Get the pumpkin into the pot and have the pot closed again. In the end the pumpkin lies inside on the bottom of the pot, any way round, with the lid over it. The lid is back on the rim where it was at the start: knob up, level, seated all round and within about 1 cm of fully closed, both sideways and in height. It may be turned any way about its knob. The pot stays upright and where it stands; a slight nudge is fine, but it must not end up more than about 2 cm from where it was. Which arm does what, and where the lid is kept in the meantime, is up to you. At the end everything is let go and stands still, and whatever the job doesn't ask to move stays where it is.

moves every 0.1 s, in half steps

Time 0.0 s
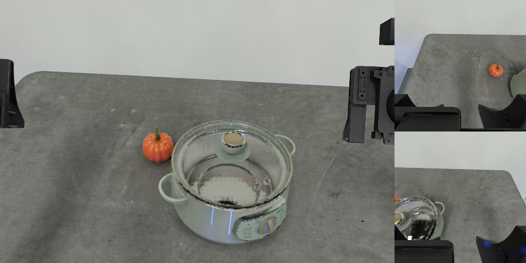C542 R567586345503566575600501495074 L416588353506568573600499493073

R468506508494492498500 L525516517498500498500
R439512516488484499500 L548530533
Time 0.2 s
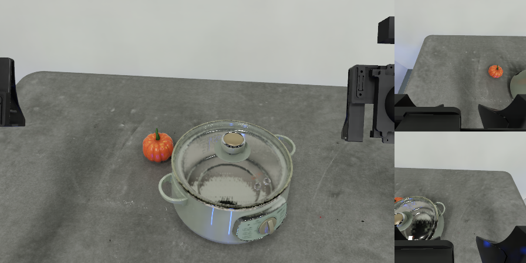C542 R564585345501565576600501498074 L418588354506566575600499492073

R395526528478472497500 L583558555490498497500
R372546533468466494500 L602586566484496495500
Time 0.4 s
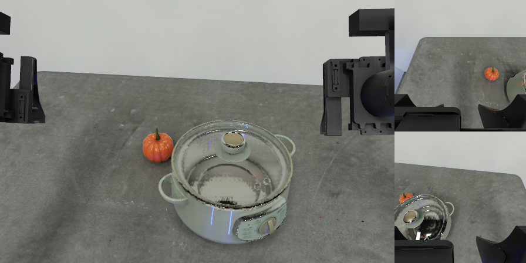C542 R555585348494569572600500508074 L426592359509567574599498490073

R358554538465464492500 L610596574482492493500
R356552538465464492500 L608592574484490493500
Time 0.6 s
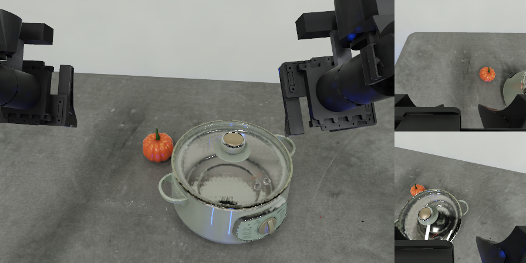C542 R542588351487575564598500520074 L436599366510570571599496490073

R358546538467466492500 L611584576486488495500
R358546538467464492500 L613582578488488495500
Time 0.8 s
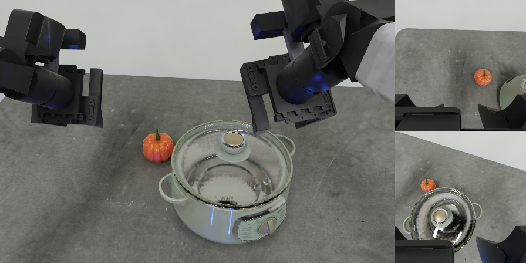C542 R529590354482581556595500530074 L445605372510572569599495491073

R407538525478478495500 L613584578488490495500
R457530513488488497500 L613588578488490493500
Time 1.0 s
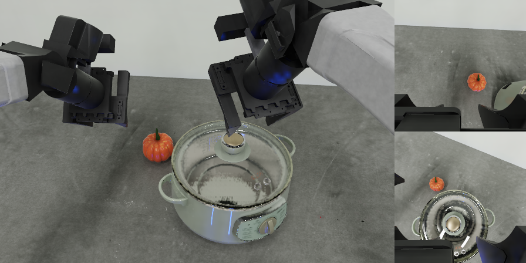C542 R521593356480583551593500537074 L455611379511574567599493492073

R492520498492496498500 L613590576488490493500
R500514500494500498500 L617590575488492493500
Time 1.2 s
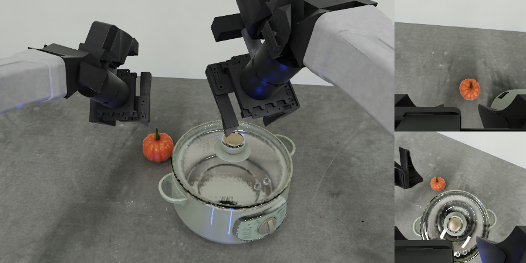C542 R520593356479583551593500537074 L465617387512575565599491493073

R502518498492500498500 L577568546490492497500
R502518498492500498500 L537548516492494498500
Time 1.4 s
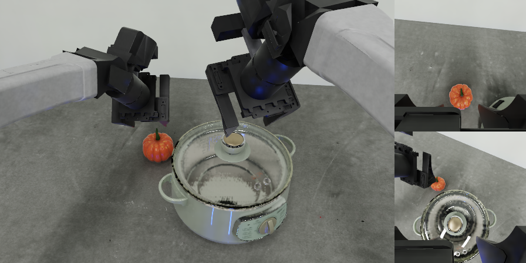C542 R520593356479584551593500537074 L471622390512576564599489494073

R500518500494500498500 L506526498492494500500
R500516500494500498500 L500516500496494502500
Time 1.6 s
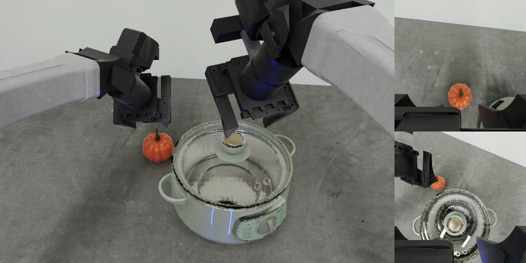C542 R520594356480584550593500537074 L472621391512576564599489494073

R502512500 L500520500496496502500
R500506500 L498528496494498502500
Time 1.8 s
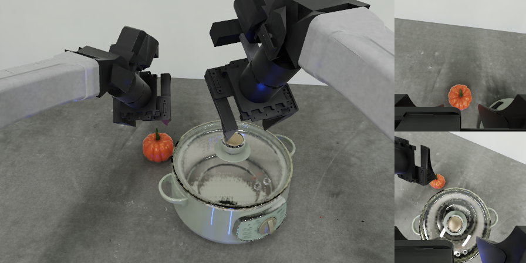C542 R520595356480585548593500538074 L472621391512575565599489495073

L500528496494498502500
L500524496494500502500
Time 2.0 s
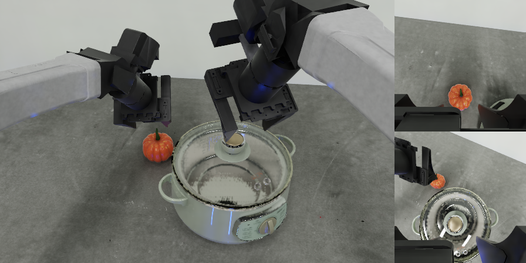C542 R520595356480585548593500538074 L472623391511576564599489496073

L500518496
L500508496
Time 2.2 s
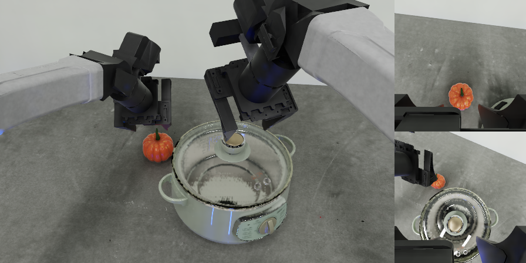C542 R520595356480585548593500538074 L472624391510577563599490496073

hold
hold
hold
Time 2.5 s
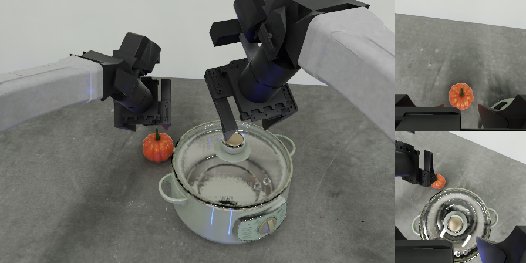C542 R520595356480585548593500538074 L472624391510577563599490496073

R491516511 L505512516500496500472
R483532519 L508522532500494500472
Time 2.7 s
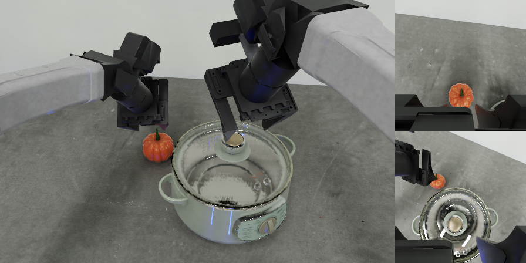C542 R520595357480585548593500538074 L472625392510577563599490497049

R477540525 L510528541500492500485
R481532515 L504522530500494500506
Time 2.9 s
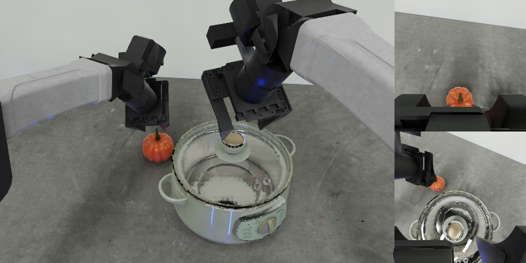C542 R519598359480585549593501537074 L473629394509578562599490498046

R484532507498500498494 L501516524500494500484
R486530505500500500494 L499508524502494500484
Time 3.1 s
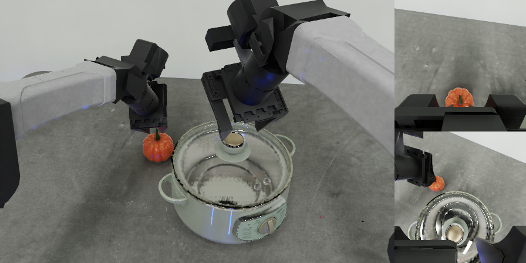C542 R518599361480585549593501537068 L474630395508578562600490499029

R488534503 L499508526504494500500
R490542497 L497512522
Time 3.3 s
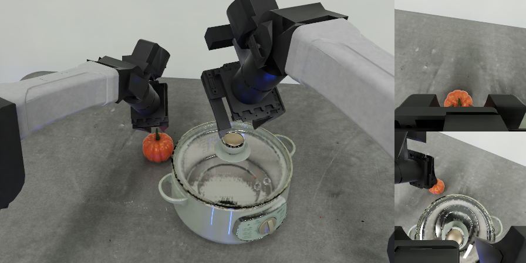C542 R518600362479584551593501537067 L474631397508578562600490500030

R492540492494498496500 L497510518
R492538492494498496500 L497508518
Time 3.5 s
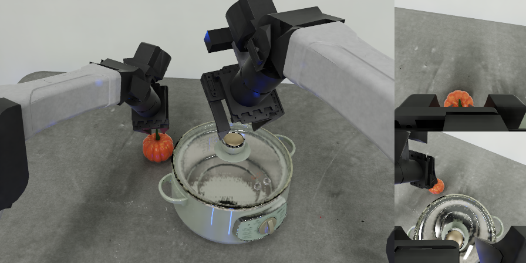C542 R517601362479584550593501537067 L474633397507579561600491500030

R493540490494498496500 L499506516
R493544488496498496500 L499508516
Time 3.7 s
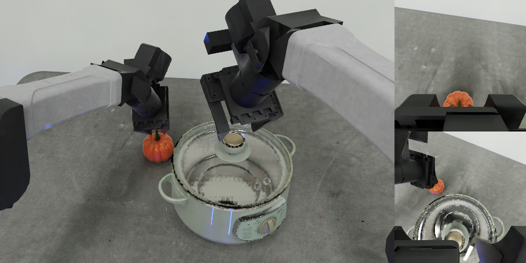C542 R517602363479584550593501537067 L474633397507578562600490500030

R493544488494498496500 L497510512
R495534484494498496500 L494512508
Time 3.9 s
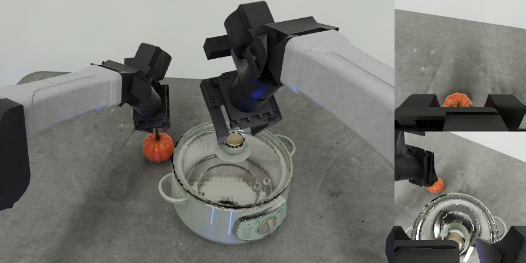C542 R517604363479584550593501537067 L475633398508577563599490500030

R493524488 L492514504
R493524486 L492516502
